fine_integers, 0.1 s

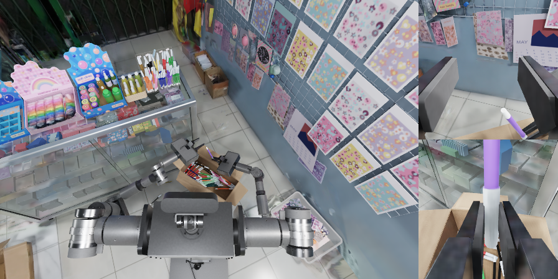R 495 -96 -240, 45 80 -41, 87 -49 -1, 8. L 513 -6 -45, 63 -74 -25, -76 -65 0, 38. Camera -100 -39 1101, 48 -2 -88, 1 -100 2
49536,-9636,-23956,-19497,-11324,-12555,795,51256,-600,-4462,19454,-8995,15160,3785

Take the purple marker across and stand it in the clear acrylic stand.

52514,-7501,-20230,-17293,-10208,-14325,0,51323,-490,-4195,19479,-8899,15131,3812
